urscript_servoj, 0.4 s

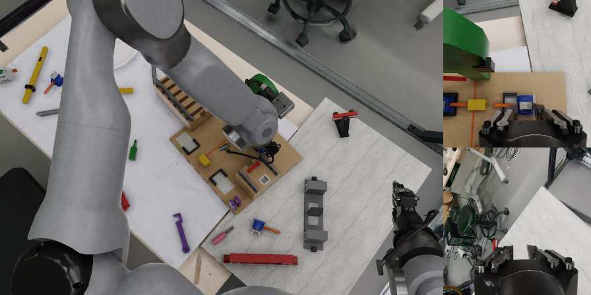R joints -51 68 16 123 113 -16 74, 517 -100 179, 68 33 -66, -43 -56 -71, 22. L joints 125 63 -53 -106 -151 7 -24, 470 195 37, 28 -4 -96, -16 -99 0, 26. Camera 91 35 1016, 29 24 -93, 64 -77 0
servoj([-0.8900, 1.1848, 0.2780, 2.1416, 1.9670, -0.2835, 1.2986]) # right
rq_move(190) # right
servoj([2.1886, 1.0956, -0.9198, -1.8558, -2.6327, 0.1195, -0.4104]) # left
rq_move(181) # left

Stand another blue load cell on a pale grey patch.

rq_move(192) # right
servoj([2.1928, 1.0612, -0.9272, -1.8516, -2.6014, 0.1409, -0.4162]) # left
rq_move(255) # left
